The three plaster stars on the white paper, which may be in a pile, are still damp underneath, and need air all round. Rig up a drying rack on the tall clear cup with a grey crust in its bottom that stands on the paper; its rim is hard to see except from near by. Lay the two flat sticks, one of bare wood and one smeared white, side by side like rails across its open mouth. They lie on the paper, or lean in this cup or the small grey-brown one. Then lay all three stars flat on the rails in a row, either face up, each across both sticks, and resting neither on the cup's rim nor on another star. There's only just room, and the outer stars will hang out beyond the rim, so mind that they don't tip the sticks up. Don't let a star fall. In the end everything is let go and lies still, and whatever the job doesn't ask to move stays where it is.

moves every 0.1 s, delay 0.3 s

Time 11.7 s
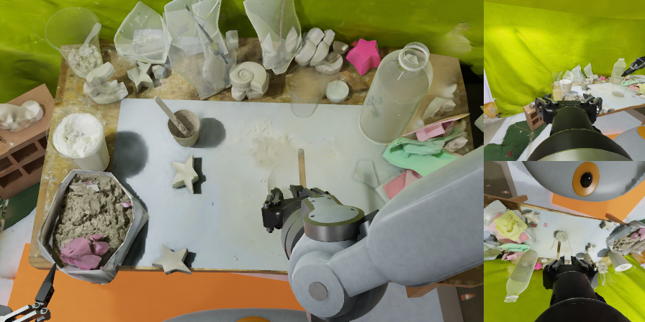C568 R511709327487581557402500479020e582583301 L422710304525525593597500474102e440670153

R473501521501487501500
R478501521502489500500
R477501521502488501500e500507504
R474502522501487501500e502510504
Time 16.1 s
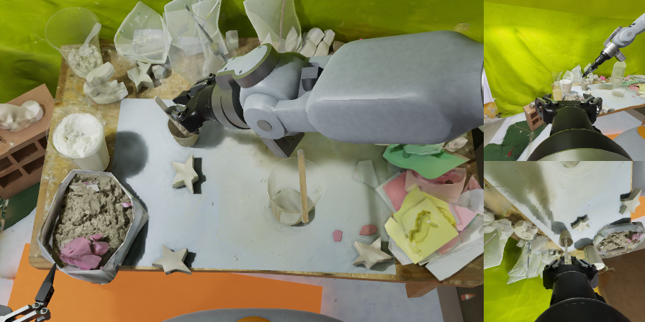C568 R469720363447576536443500418020e575606311 L422710304525525593597500474102e440670153

R492513507
R494509505
R497504504501500500480e502512501
R499501502501500500480e505510500
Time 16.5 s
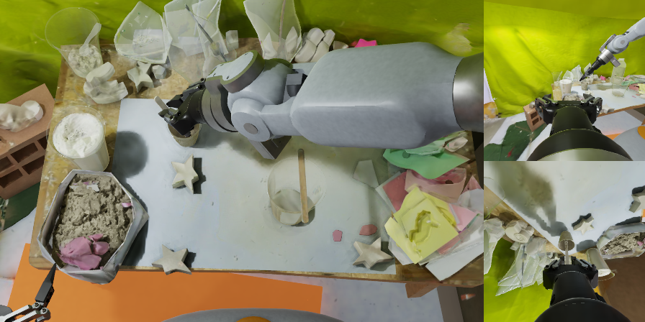C568 R465726366447576536443500418020e573614313 L422710304525525593597500474102e440670153

R501501502500501500489
R501501502500501500491
R501501502500501500491
R501500502500500500491
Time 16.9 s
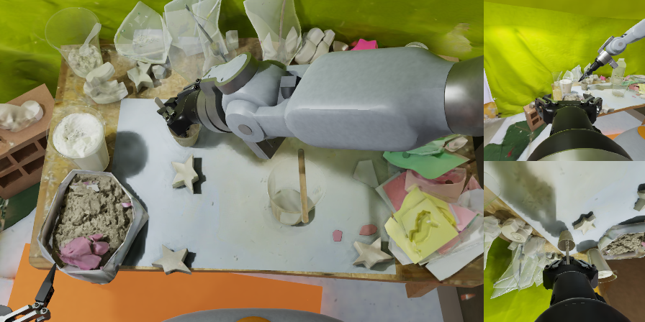C568 R464727366447576537444501417009e573617313 L422710304525525593597500474102e440670153

R496488506499501500491
R490476510
R486463516497505498491
R489459517493508495491e490490500
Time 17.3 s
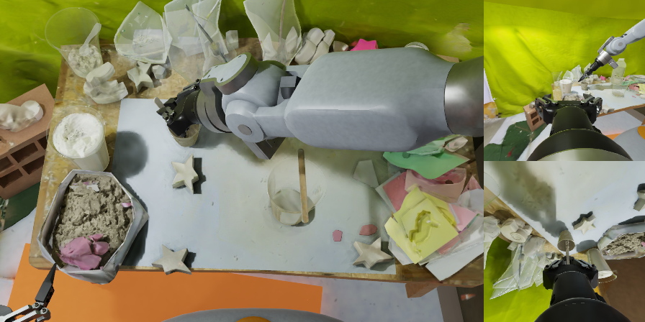C568 R464727366447577536443500418009e572617313 L422710304525525593597500474102e440670153

R491470515497505497491e496497500
R494486509
hold
hold
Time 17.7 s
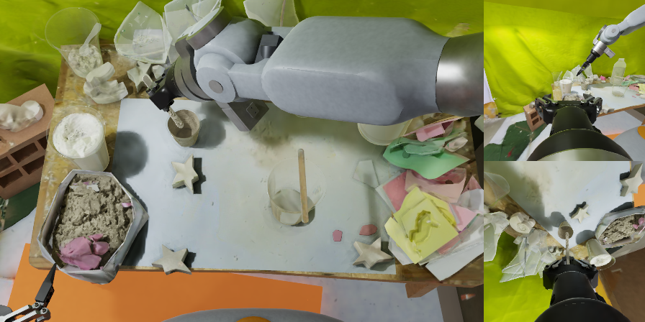C568 R460713372453581535438497422009e570612314 L422710304525525593597500474102e440670153

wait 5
R512497494495505498491
R523495487491509495491
R526490484490510494491
R526489482489510494491
R526488483489510493491
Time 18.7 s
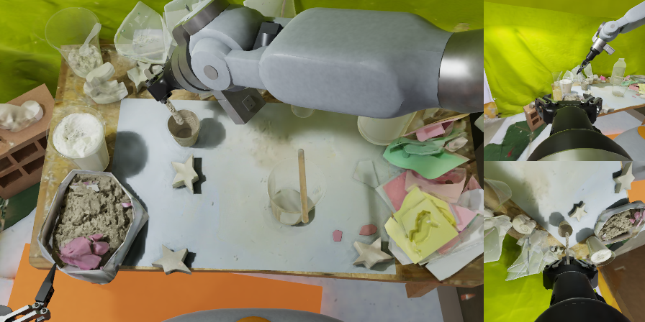C568 R463713370457584532433494426009e570612313 L422710304525525593597500474102e440670153

R527489484490511493491
R527489484490511494491
R529491484489511493491
R530494485490511493491e500480495
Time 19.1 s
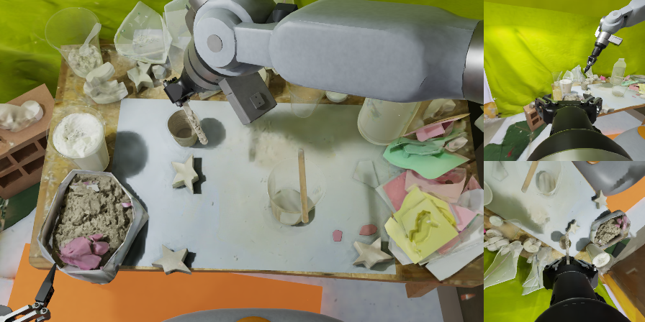C568 R476709361472593521419489442009e574605311 L422710304525525593597500474102e440670153

R529496486490510493491
R531499485490510492491
R530500486490511492491
R530502486490511492491
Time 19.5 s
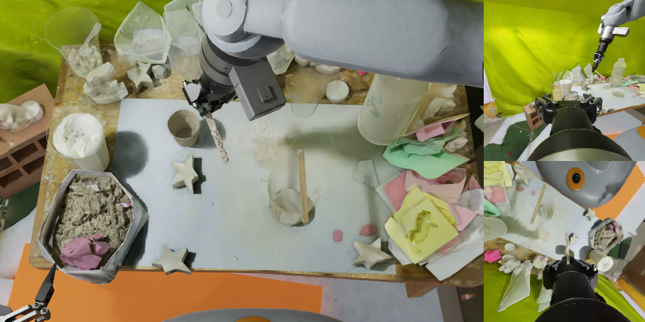C568 R487707353482598508410487458009e575599310 L422710304525525593597500474102e440670153

R530504486490511493491e508505500
R531505485489511493491e512511501
R529506483488512494491
R516503492494507496491
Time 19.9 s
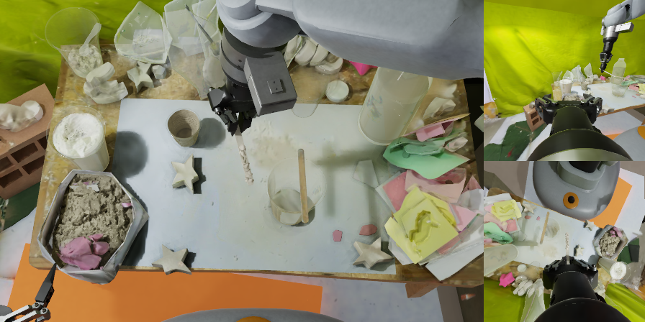C568 R499708345493600493403492475009e575596309 L422710304525525593597500474102e440670153

R516503495496506496491
R518503490494507496491e511513501
R520504492494507495491e512516501
R508503494495505498491
